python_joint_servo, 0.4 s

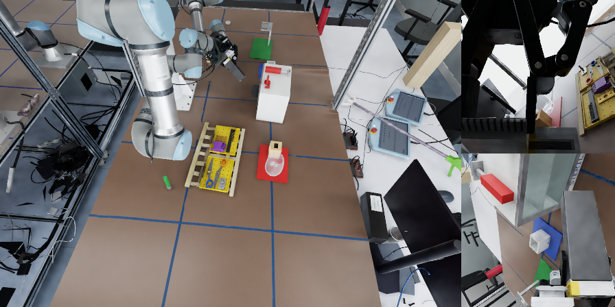R joints 10 -64 122 -55 69 -218, 333 21 301, 51 65 -57, -68 -11 -73, 42. L joints -17 -113 -92 -186 -81 34, 351 8 231, 36 -91 -21, -70 -12 -71, 43. Camera 422 -1125 1014, -3 57 -82, 100 8 1
right.servo_j([0.176, -1.122, 2.124, -0.953, 1.196, -3.802])
right.gripper.move(0.042)
left.servo_j([-0.294, -1.980, -1.609, -3.244, -1.419, 0.595])
left.gripper.move(0.043)

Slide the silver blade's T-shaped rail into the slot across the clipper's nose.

right.servo_j([0.137, -1.148, 2.114, -0.917, 1.158, -3.803])
right.gripper.move(0.002)
left.servo_j([-0.294, -1.979, -1.609, -3.244, -1.420, 0.595])
left.gripper.move(0.003)
